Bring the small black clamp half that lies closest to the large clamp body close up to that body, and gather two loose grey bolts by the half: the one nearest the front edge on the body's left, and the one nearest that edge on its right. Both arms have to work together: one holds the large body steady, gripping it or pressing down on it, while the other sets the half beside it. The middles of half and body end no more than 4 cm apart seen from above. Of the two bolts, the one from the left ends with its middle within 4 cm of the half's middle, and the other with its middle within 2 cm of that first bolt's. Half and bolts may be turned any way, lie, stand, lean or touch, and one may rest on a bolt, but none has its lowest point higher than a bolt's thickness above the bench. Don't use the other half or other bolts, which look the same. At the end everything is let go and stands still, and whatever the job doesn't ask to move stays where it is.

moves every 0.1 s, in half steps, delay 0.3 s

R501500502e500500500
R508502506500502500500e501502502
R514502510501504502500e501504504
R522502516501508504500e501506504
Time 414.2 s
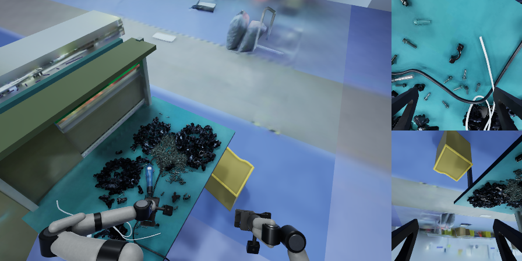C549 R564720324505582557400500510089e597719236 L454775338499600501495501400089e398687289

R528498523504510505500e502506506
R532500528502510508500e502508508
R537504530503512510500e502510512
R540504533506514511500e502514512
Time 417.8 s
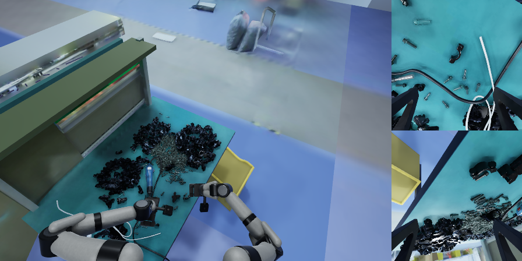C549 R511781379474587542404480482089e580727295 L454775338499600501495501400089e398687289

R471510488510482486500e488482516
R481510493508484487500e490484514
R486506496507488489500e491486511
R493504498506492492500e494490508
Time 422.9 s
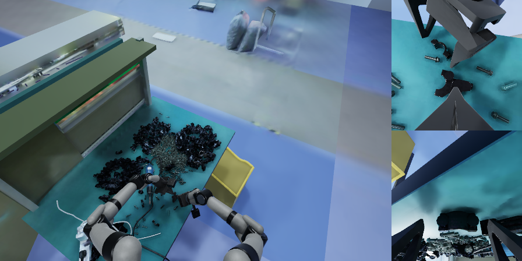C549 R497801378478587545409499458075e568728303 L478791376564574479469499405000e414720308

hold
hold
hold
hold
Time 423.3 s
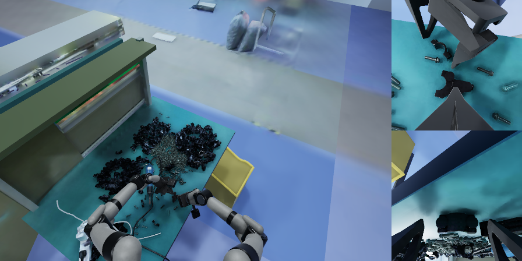C549 R497801378478587544409499458075e568728303 L478791376564574478469499405000e414721308

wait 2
R500500500500500500495 L504514499500500500505
R500500500500500500495 L510526497
R500500500500500500490 L511530494
R500500500500500500490 L507516496
R500500500500500500490 L504512501
R500500500500500500490 L503514503
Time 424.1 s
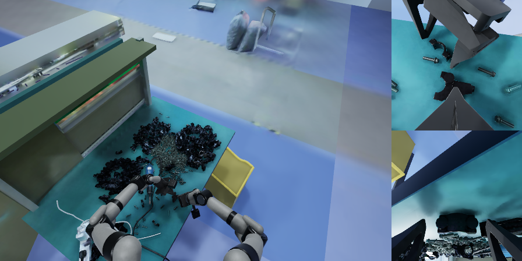C549 R497801378478587544409499458069e568728303 L479794375564574478468499405000e415722308

R500500500500500500490 L503514503
R500500500500500500490 L503512501
R500500500500500500490 L501512502
R500500500500500500490 L501512504
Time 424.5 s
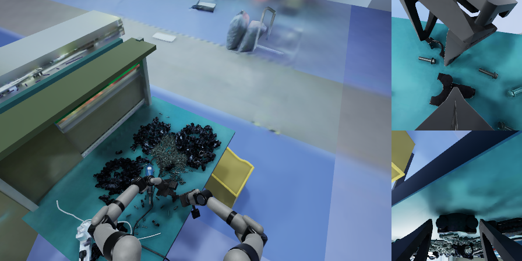C549 R497801378478587545409499458053e568728303 L480797375564574477468499405000e416724308

R500500500500500500490 L503512503
R500500500500500500495 L503506503
R500500500500500500495 L501504504
R500500500500500500495
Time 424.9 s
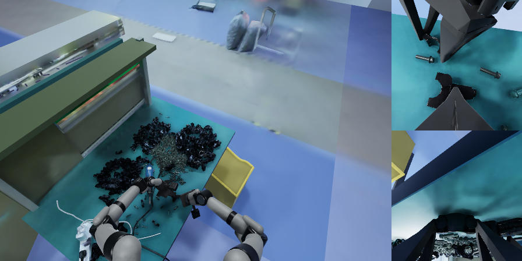C549 R497801378478587545409499458046e568728303 L480799375564574477468499405000e417725309

R500500500500500500505
hold
hold
hold
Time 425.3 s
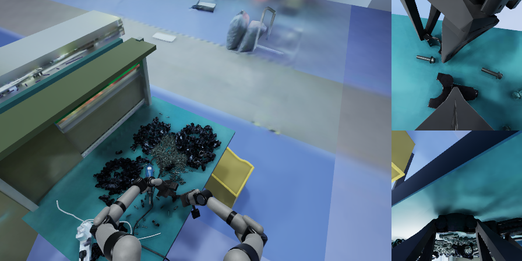C549 R497801378478587545409499458046e568728303 L480799375564574477468499405000e418726309

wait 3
R496480495500494500500 L500506500
R491460490500486500500 L500510500
R479466481500474500500 L500510500
R478480484500466500500 L500510500
R478498478499462498500 L502508499
R482502483499468498500 L502508499
R484498490499478498500 L502508499
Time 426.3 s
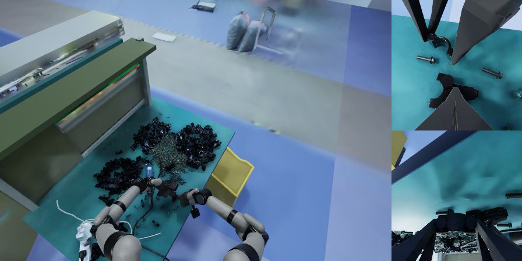C549 R493797375472586542415498447046e568726304 L480799375564573477467500406000e418726309

R487500498499486498500e487468519 L502508499
R490504503501490497500e485466519 L502508499
R490498509503494501500 L502508499
R488496508501496502500 L501508497
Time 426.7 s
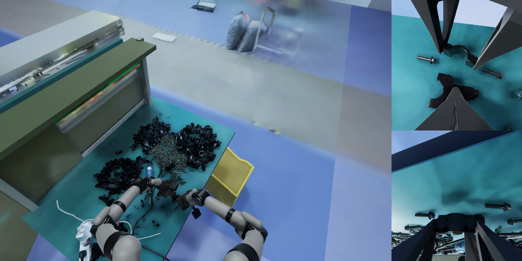C549 R490799371465587535427498431046e567723306 L480799375564573478467500406000e418726309

R489500506500496500500 L501508497
R491502505500494500500e484474516 L501508497
R490502501500494500500e482468516 L500508500
R494496506 L500508500
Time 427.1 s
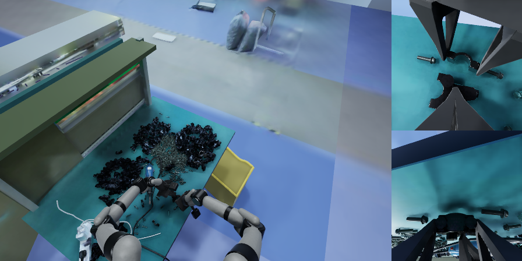C549 R488800371464587533430498428046e564719308 L480799375564573478467500406000e418726309

R494494506 L501508497
L501508497
R500496500 L501508497
R498496501 L502508499
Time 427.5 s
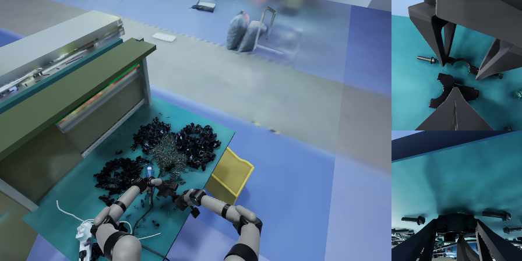C549 R487801371463587533432499426046e562716310 L480799375564573478467500406000e418726309

R498496501 L500508500
R498496501 L501508497
R498496501 L501508497
R498496501 L501508497
R498496501 L500508500
R500496500 L500508500
L501508497
L501508497
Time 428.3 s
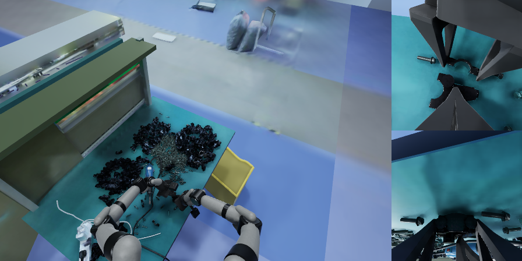C549 R486801371463587533432499426046e561716310 L480799375564573478467500406000e418726309

L499508498
R497502503 L500508500
R494504506 L499508498
R492504509 L501508497
R492504507e484484509 L501508497
R495506506e484482509 L499508498
R496506508 L500508500
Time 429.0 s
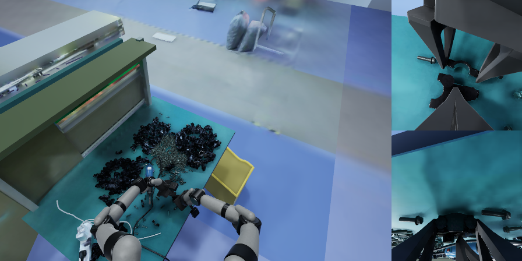C549 R486801372463587532432498426046e561716311 L480799375564573478467500406000e418726309

R497504505 L499508498
R499504503 L501508497
L499508498
L499508498
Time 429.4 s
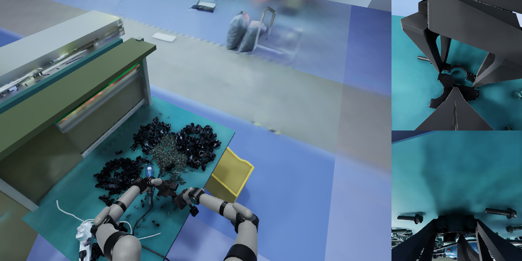C549 R485801373463587532433499426045e558714312 L480799375564573478467500406000e418726309

L499508498
L499508498
L501508497
L501508497
L499508498
L499508498
L499508498
L499508498
L501508497
R496502501502498499514 L499508498
R496500501502498499514 L499508498
R498494501502500499510 L499508498
R498488501 L499508498
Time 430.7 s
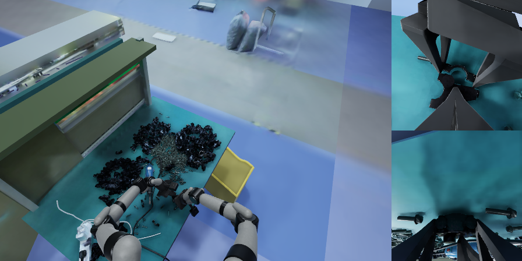C549 R485801373463587532433498426047e558714312 L480799375564573478467500406000e418726309

R497482499e501476504 L499508498
R503474501e501470504 L501508497
R518460498 L501508496
R534452494502504499500 L499508498
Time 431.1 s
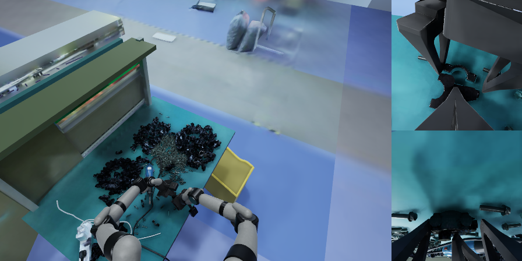C549 R484800372462587532433498425058e559713312 L480799375564573478467500406000e418726309

R562458503501510497500 L499506498
R577468511499514496500 L499508496
R572470515501514496500 L499508498
R568470516501514496500 L499506498
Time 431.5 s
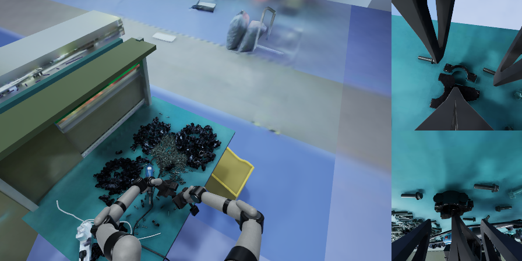C549 R486792371460586532433497426058e563706311 L480799375564573478467500406000e418726309

R567468521501514497500 L499508498
R570470522501514497500 L499508498
R569472520499514498500 L499508498
R567470519500514500500 L499508496
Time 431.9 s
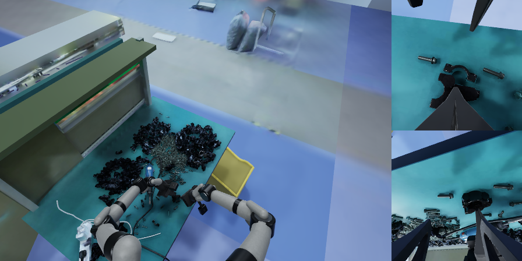C549 R499786373464587535426497432058e570700308 L480799375564573478467500406000e418726309

R565470519501514497500 L499508496
R567470519499514498500 L499508498
R567468521499514498500 L499508498
R565470519500514500500 L499508496
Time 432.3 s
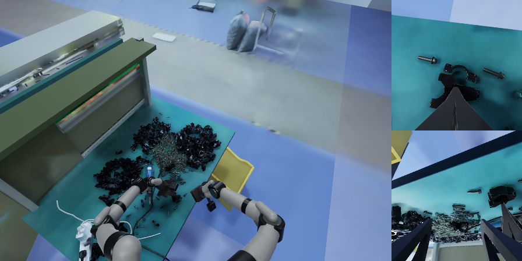C549 R513781377469587539420498440058e576695304 L480799375564573478467500406000e418726309

R564472517500514500500 L501508496
R562478516499514498500 L499508498
R555478516499512498500 L499506498
R544482513499508498500 L499508498
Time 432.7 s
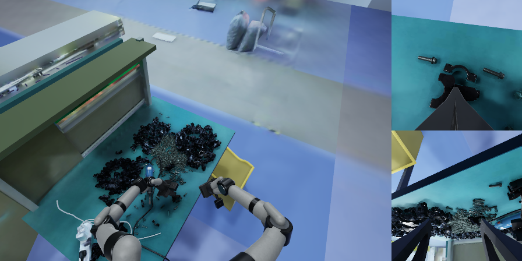C549 R524775381472586542415498448058e579691301 L480799375564573478467500406000e418726309

R528490508 L499508498
R523492505497506499500 L499508496
R523490505 L499508496
R526488509499506498500 L499508498
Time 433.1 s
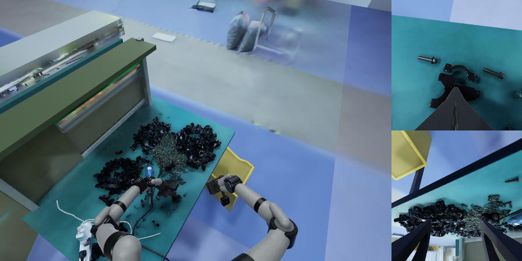C549 R533772384475586544412499453058e581689299 L480799375564573478467500406000e418726309

R525490507 L499508498
R520494504 L501508496
R518496505499504498500 L499508496
R518494505 L499506498
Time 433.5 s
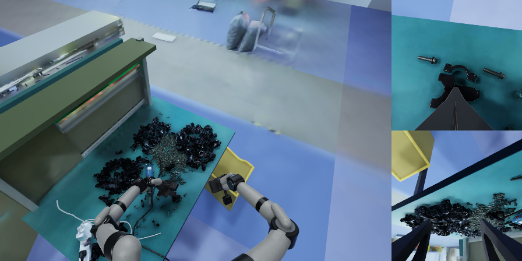C549 R536770385477587544410498456058e582688298 L480799375564573478467500406000e418726309

R518494505 L499506498
R518494505499504498500 L499506498
R513494502 L499508498
R509496501 L499508498
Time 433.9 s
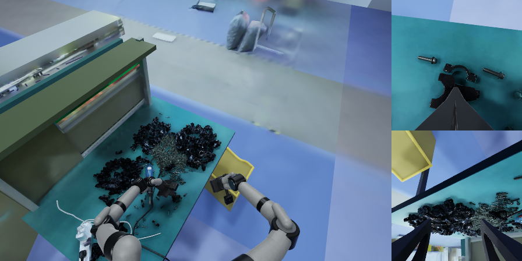C549 R538770385477587544410498457058e582688298 L480799375564573478467500406000e418726309

R506498500 L499508496
R506498500 L499508496
R506498500 L499508498
R504498501 L499508498
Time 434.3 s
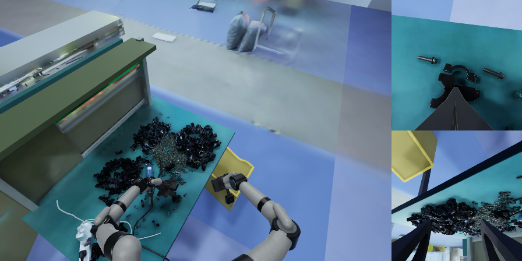C549 R539769386478587545409498458058e582687298 L480799375564573478467500406000e418726309

R504498501 L499508496
L499508496
L499508498
L499506498
L499508496
L499508498
L499508498
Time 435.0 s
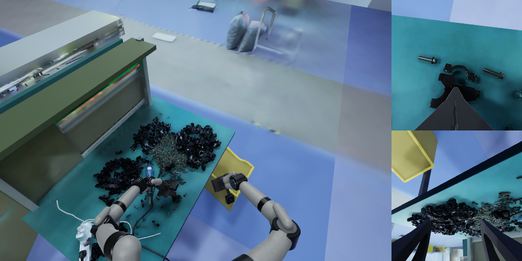C549 R540769386478587544409498458058e582687298 L480799375564573478467500406000e418726309

L499502496505500515490
L497496497510500532500
L494490500515500539500
L492484501512502538500
L490480501514506538500
L490478503516508537500
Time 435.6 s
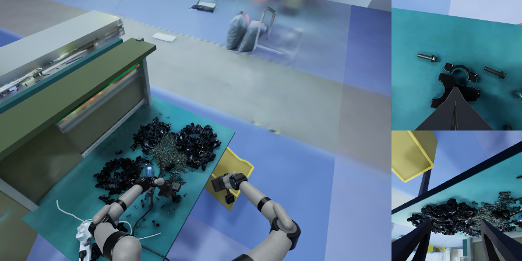C549 R540769386478587544409498458058e582687298 L481799375554582482468500405000e417722309

L493476504515512535500
L496482501514518531500
L499484496513524527500
L506484492512528525500
